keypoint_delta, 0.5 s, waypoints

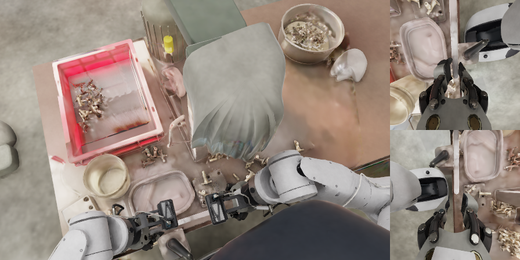R 73 789 96, -55 81 -17, -27 1 96, 29. L -103 824 40, 46 88 13, 29 -1 -96, 13. Camera 937, 0 92 38, 100 0 0

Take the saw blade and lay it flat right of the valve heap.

R479510490497500504499500496 L500499501496501513504501487
